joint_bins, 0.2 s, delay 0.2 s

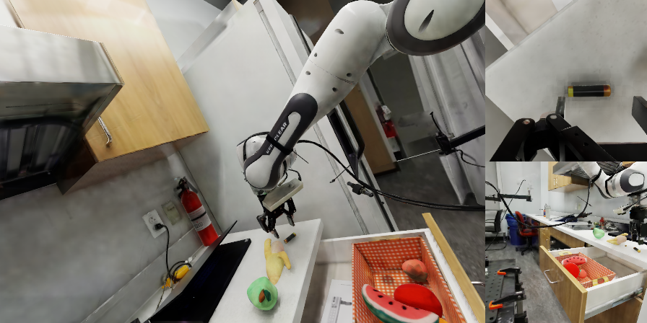R joints 1 43 -8 -78 0 128 26, 762 -80 46, 11 -10 -99, 50 87 -3, 66. Camera 361 455 378, 63 -77 -8, -72 -54 -44

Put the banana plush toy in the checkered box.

146 129 122 134 124 108 169 82
